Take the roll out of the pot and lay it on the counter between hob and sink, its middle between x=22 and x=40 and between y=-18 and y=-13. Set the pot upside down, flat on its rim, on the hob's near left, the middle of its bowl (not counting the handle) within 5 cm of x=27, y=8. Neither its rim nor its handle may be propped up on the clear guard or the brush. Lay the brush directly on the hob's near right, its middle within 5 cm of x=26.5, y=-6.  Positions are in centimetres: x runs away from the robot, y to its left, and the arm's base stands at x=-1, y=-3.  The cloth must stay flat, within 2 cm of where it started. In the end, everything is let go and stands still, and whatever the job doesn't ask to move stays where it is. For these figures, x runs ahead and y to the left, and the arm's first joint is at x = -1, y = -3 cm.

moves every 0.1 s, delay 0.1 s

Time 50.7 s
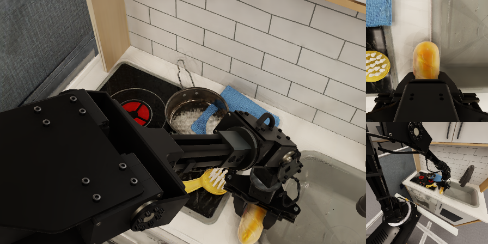C555 R530646313501600495413504549031

R498503499
R498502499
R498502498
R498502498
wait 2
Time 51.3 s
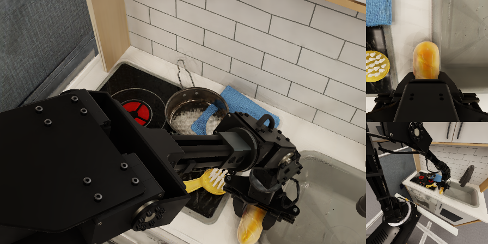C555 R530646313501600495413503548031

hold
R500500499500500500520
R499501500500500501520
R500500500500500500513
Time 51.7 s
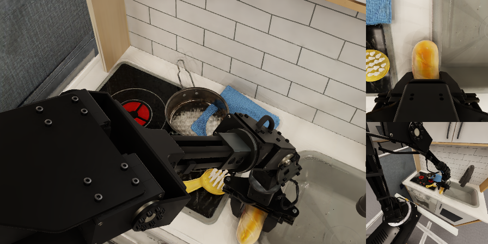C555 R529647313500600494413503548042

R501499501
R501498501
hold
hold
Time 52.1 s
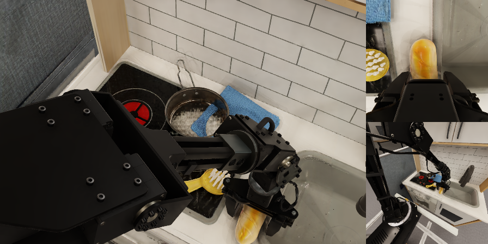C555 R529647313500600494413503549049

R500486502
R499472503
R490465516501498499500
R483463529502496499500
R480471536503494498500
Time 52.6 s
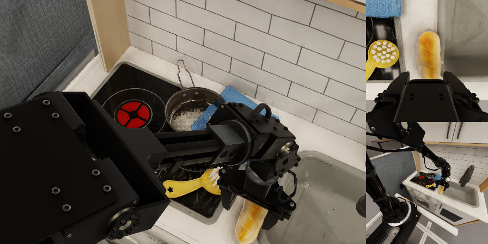C555 R526639314498600493412501547049

R479481535503494498500
R478486532502494500500
R478490532502495500500
R477492533502495499500
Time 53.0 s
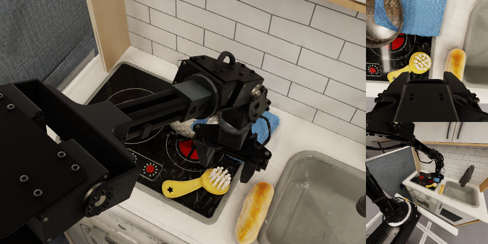C555 R518633326499600495409501541049

R477495532501494500500
R477500532501494500500
R476506531501495500500
R477507529501495500500
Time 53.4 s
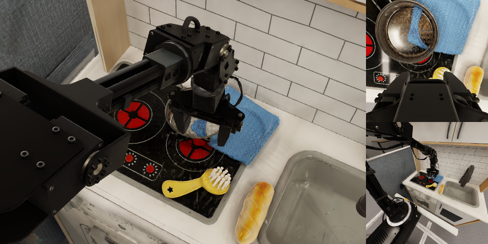C555 R511631338501600498407502536049

R484504519500497501500
R488504517501498500500
R489504516
R489504516501498500500
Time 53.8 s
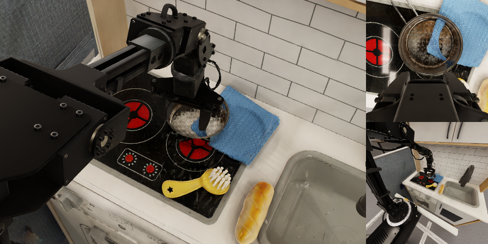C555 R505633345500600498405501532049

R491503514
R492502512501498500500
R493502511
R494501510
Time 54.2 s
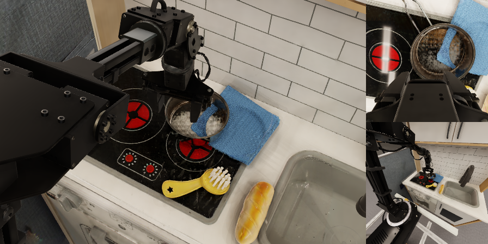C555 R502634349501600498404501529049

R494502509
R493502509501499500500
R494501509
R496500507
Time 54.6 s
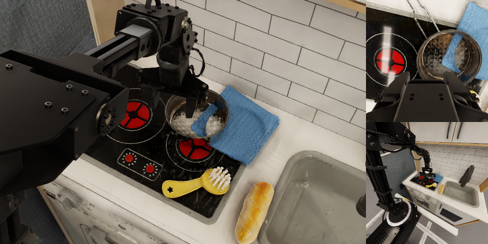C555 R501635352501600498404501528049

R497499505
R498499504
R499499504
R499499503
R499499503
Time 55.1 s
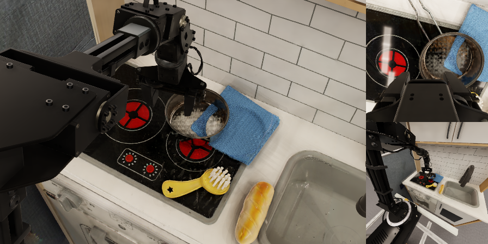C555 R500635353501600498404501528049

R498499502
hold
hold
hold
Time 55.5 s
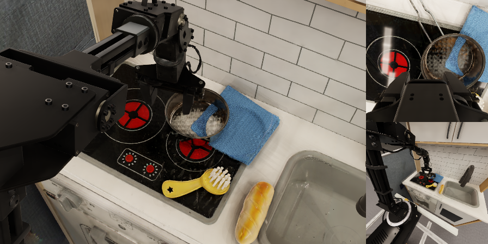C555 R500635353501600499404501528049

hold
R500507500500500500485
R500512501501500500485
R500514499499500501491
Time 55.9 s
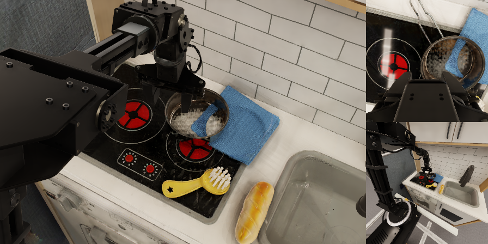C555 R500636354501600501404501528040

R500509498
R499508498
R500508498
R500509498
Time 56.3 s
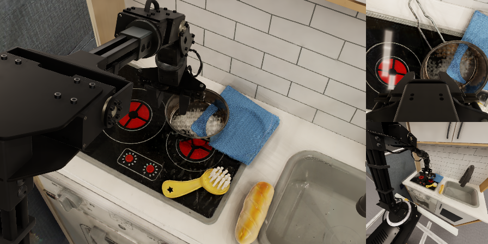C555 R500639355501600501404501529035

R499510498
R499510497
R499509496
R499506496
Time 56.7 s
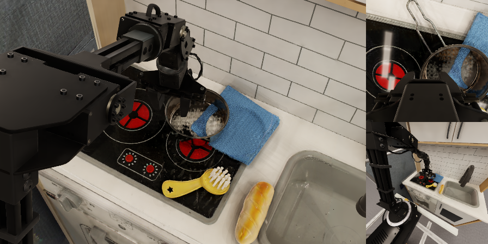C555 R500641356501600502404501529035

R499504496
R499503496
R499503497
R500502497
R499503497
R499502497
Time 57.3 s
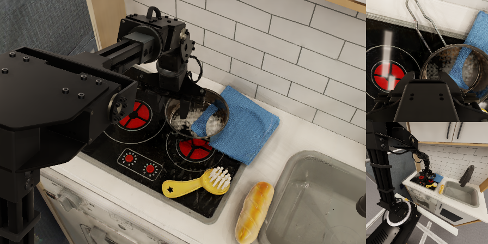C555 R500642355501600501404501529035

hold
hold
R500500500500500500466
R500500500500500500466
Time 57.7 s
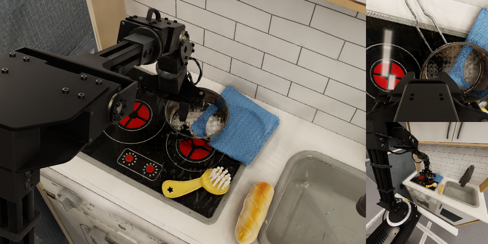C555 R500643355501600501404501529028

R500500500500500500480
R501500500500500499495
R501500500500500499495
R500500500500500500495
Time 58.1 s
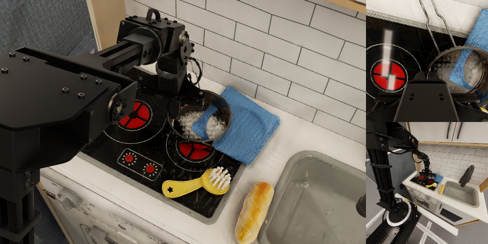C555 R500643355501600501404500528006

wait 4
R498487497
R496475494
R489474485501496500495
R483475479502493499495
R486483485501494499495
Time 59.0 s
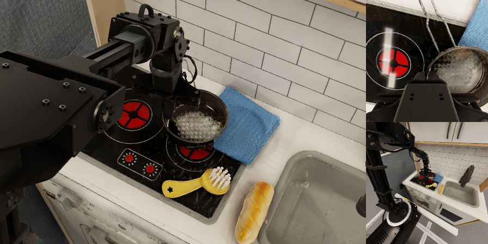C555 R497638350500600500404500527006

R495489497502473499495
R499495500501451500495
R499497500501447500495
R499497500501447500495
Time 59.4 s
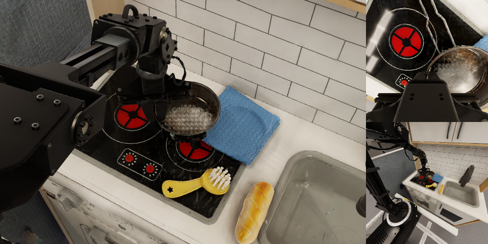C555 R494635348502600501402502478006

R500497500501447499495
R500496500501447499495
R490500490501465500495
R484504482501484500495
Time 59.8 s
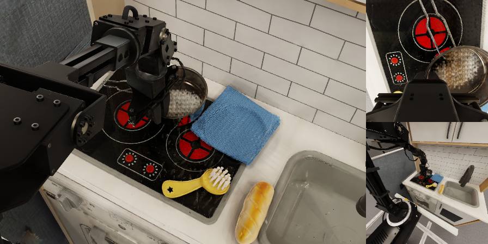C555 R493635347502600502444503417006

R483503482501489499495
R490498491502493499495
R494503496501496499495
R496508498
